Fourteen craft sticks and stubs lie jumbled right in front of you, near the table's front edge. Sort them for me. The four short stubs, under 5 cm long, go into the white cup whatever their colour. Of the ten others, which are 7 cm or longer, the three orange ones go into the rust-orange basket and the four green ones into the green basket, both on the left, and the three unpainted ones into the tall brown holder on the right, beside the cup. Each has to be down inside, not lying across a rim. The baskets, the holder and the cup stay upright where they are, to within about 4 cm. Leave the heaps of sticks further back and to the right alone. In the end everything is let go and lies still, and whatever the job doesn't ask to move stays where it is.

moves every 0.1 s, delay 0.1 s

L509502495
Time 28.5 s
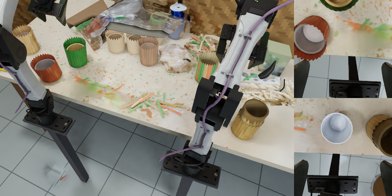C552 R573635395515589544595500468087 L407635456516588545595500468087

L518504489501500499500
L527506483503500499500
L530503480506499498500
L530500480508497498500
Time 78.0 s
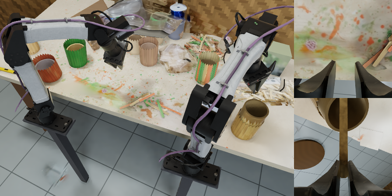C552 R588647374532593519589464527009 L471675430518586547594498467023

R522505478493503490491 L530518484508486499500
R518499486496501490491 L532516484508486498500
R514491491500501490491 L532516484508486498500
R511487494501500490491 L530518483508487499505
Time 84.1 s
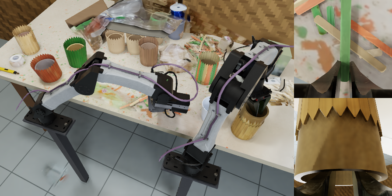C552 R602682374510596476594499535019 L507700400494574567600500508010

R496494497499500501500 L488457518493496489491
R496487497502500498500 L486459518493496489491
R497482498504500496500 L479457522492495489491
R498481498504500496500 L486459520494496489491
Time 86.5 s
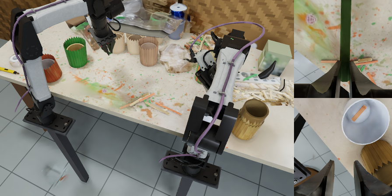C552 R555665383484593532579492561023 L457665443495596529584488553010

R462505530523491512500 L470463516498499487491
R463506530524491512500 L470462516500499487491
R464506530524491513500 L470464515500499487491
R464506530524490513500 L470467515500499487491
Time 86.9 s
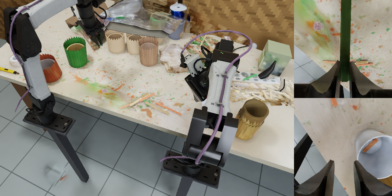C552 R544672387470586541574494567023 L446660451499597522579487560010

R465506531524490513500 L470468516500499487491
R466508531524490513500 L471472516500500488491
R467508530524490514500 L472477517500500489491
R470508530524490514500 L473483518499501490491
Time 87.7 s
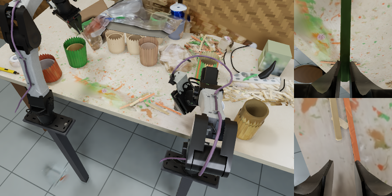C552 R527692392444565551565496576026 L423656467510598515568482571010

R483497526520492509500 L489491509504502492491
R485496524519493508500 L491492509505502492491
R486500520517493508500 L489495512505501492491
R488496518515494507500 L491496512505501493491
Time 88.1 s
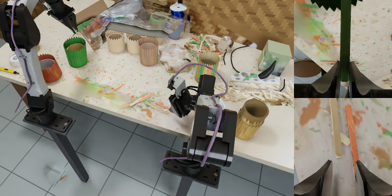C552 R524699395437556553562495579028 L418658469514598512566482573010

R490492518515494506500 L495496511506501494491
R491491517515495505500 L498496510506501494491
R492493514513496504500 L498497510507501494491
R492493513512496504500 L497498511506501495491
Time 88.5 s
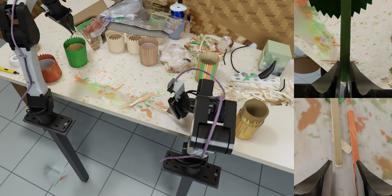C552 R522702396433551553559494580028 L415659470516598510565482574010

R493493513511496504500 L497499511507501495491
R493493512511496504500 L497498512507501495491
R493493511510496503500 L497497511507501495491
R494490510510497503500 L499494510507501495491
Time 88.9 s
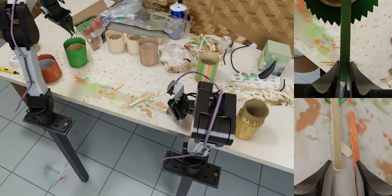C552 R521705397431548554558494581028 L414662472518598509564481574010

R494488510510497502500 L500493508507501496491
R494487508509497502500 L501492507507501496491
R495487508508497502500 L501491507507501496491
R494488507507497502500 L501491507507501496491
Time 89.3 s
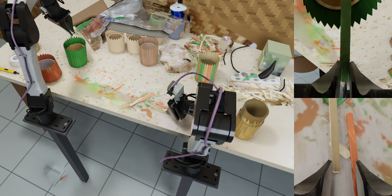C552 R521705398431547554558492581028 L413662472518598509564481574010

R494488507507498502500 L501491507507501496491
R495489506506498502500 L501492505507501497491
R497491505505499501500 L501492503505501498491
R499493504504499501500 L501491501505500499491
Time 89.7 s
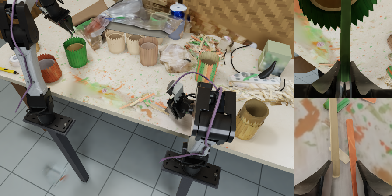C552 R520703399429544555557491582028 L413663474521597511564478574010

R499495502503499500500 L501490500504500499491
R500498501 L500491499503500500491
L500495499
hold
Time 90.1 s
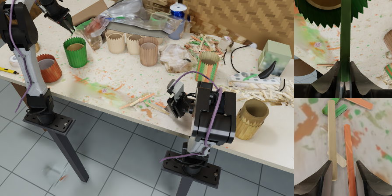C552 R519702400428542556556488582028 L414661474522596515564475572010

hold
hold
R501510497496501501495 L499509502497500500491
R501519493491501501495 L499518505494500500491
R500526490488501502500 L500529506490500500491
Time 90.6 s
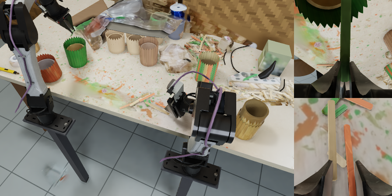C552 R519702400428542555556489582025 L414661474522596515564474572010

R499528487486501503500 L500540508487500501491
R500522490489501502500 L500545508485500501491
R500516492491501501500 L500545506485500501491
R501510496495501501494 L500543504486500501491
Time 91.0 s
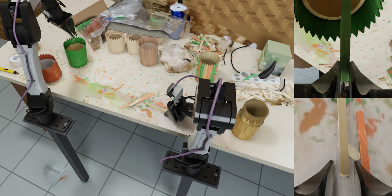C552 R519709397427546550557500582023 L414670475521598504564483575010

R501509496495501500494 L500541503486500501491
R501509496495501500478 L500538501487500501491
R501509495494501500481 L500535500488500501491
R501509494494501500491 L500530500490500501491
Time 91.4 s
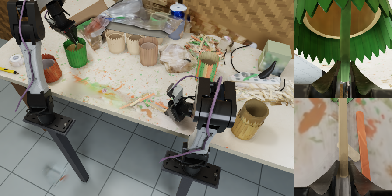C552 R518709397427546550556500583010 L414680476521598492564492576010

R501509495494501500490 L500526499491500501491
R503497501501501499490 L500521499493500500491
R505484507507502497490 L500516499494500500491
R506470510511503495490 L500513498495500500514
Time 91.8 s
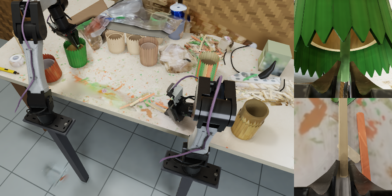C552 R518709397426545550556500583010 L414685476521597488564496577010

R507458513514503494490 L500513498495500500510
R509454508508507492491 L500506498497500500508
R510455503501510491490 L500500498499500500500
R510459501497511490490 L500495498500500500500
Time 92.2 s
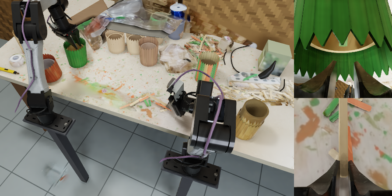C552 R520697399430542557558486581010 L414685476521597488564496577020

R515459495492515489490 L500479498506500500500
R521459490488518488490 L500463498511500500500
R527456486488521486491 L508453493513505502500
R531456483487522485490 L516450487513511505500
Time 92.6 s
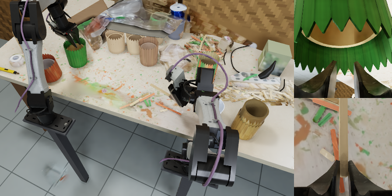C552 R523681400442550564564481574010 L414681477521598493564492576020

R533465479486522486490 L523464480510515508500
R535469478486522486490 L529479473506517510500
R528479481489518489490 L520490474502513509500
R530477481490518489490 L516498473502512510500
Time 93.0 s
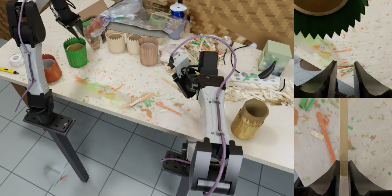C552 R531669397460564566574480564010 L423670474518598505574484565020

R533475481490518488490 L516502473504513510500
R529476486493515490490 L512502478504511509500
R532476485493517489490 L518501482508514508500
R538477482491519489490 L520502484511514508500
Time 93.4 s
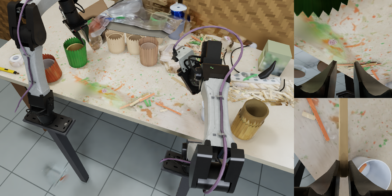C552 R537662392474572564579478557010 L429670466512599504583488555020

R532479485493516490490 L514504487509511508500
R533478485494516490490 L519504487511513507500
R532482483493516490490 L520505488513515508500
R536479482492517490490 L524508484515518508500
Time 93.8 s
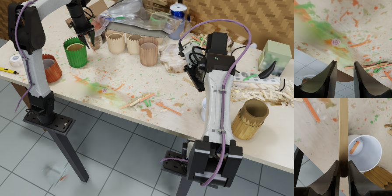C552 R545657389488579560584477548010 L436672460508599509590489542020

R537477482493517490490 L529507482516520507500
R537479481493517490490 L527507485518520506500
R537480480492516489490 L527508488519519505500
R537482479491516489490 L527509489520519504500
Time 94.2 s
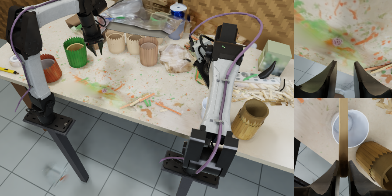C552 R554652386502585553589475537010 L445675451506598518598491519020

R537482479491515489490 L528509489520519503500
R538483478491515490490 L528508490520519502500
R538483478491514490490 L529507491521519500500
R538484478491513490490 L530507491521519499500
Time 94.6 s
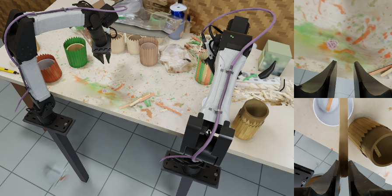C552 R564649382514589543593473525010 L454680444509595529600492496020

R537485477491512490490 L531507491521519498500
R537486477490512490490 L533507491521519496500
R537487477490512490490 L533507491521519495500
R538488477490512490490 L534506491521519493500
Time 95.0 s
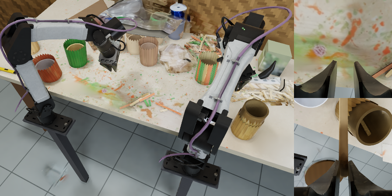C552 R575647377523592533594471515010 L463685436517591539596494472020

R538490476490511491490 L536505491521519492500
R538491476490511491490 L538504491520519490500
R537493477491510491490 L539504490520519489500
R533496479491509492490 L539503489519519488500
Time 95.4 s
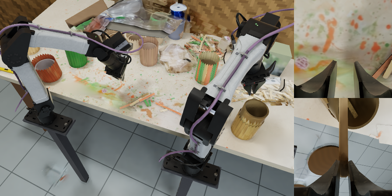C552 R585647372529593521595469506010 L471692429530584545587495450020

R531498481492508492490 L540503488519519487500
R523496486494505492490 L541502488518518485500
R517493491497503492490 L541503488517517485500
R512491494499501492490 L533499494514511488500
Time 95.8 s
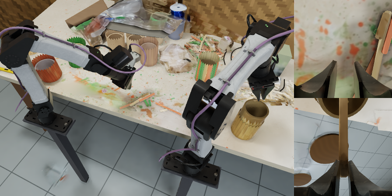C552 R591649368531594512595468502010 L480697422547576546573496432020

R511492495499501493490 L530501496512510489500
R510492495499501493490 L527502496510508490500
R510492495499502493490 L523506493509508491500
R509493496499502494490 L521505493508507492500
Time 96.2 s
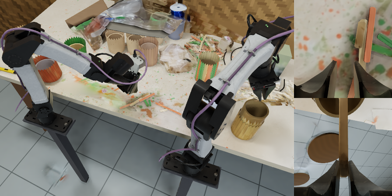C552 R592649368533594511594466502010 L487698420558568545564496423020

R506494497500501496490 L519503494507506493500
R503495498 L517501495505504493500
R501496499 L515501494504504494500
R500496500 L513503493504503495500
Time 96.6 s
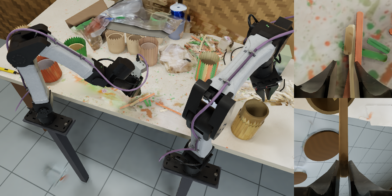C552 R594648367536593509593463502010 L491700418563564544559497420020

R499496500 L513505492504504495500
R499496500 L512506492503503495500
R499497500 L510505494503503496500
R499498500 L509501496503502496500
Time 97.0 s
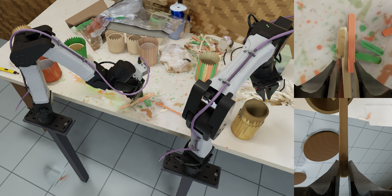C552 R594647367537592510593463502010 L493702416565562543557498418020

L507500496502501496500
L506500496502501496500
L505501496502501497500
L504501496502501497500
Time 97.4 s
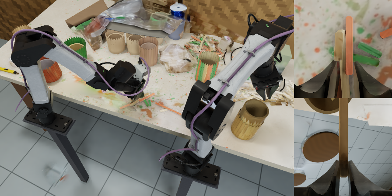C552 R594647367538592510592462501010 L494701416567561543556497417020

L504501498
L503499500
L502498502
L500499502
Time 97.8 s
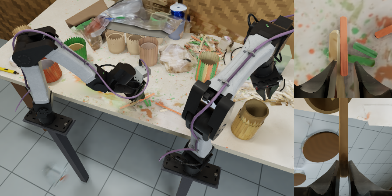C552 R594647367538592510592462501010 L496702415569559543555497416020

L499500502
L498501502
L499501501
hold
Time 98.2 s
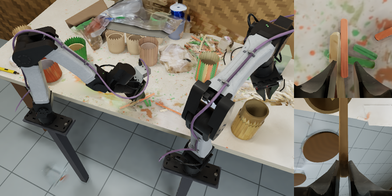C552 R594647367538592510592462501010 L496702415569558543555497417020

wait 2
R502509504497500503490
R505518507494500506490
R509529510491500510490
R511537512488500512490
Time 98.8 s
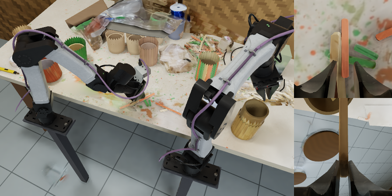C552 R595649367536593508593464502010 L496702415569558544555497417020

R510539511487500513490 L499500500
R509539510487500512490
R507539509488500512490
R506540508488500512490
